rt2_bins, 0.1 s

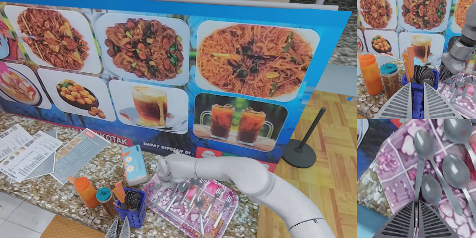R 589 141 24, 30 17 -94, -83 -45 -34, 6. L 336 271 199, 93 3 -37, 4 -100 1, 21. Camera 20 46 1029, 71 1 -70, -1 -100 -3

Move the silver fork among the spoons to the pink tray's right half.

0 128 128 128 128 128 128 255 128 128 128 128 128 128 209
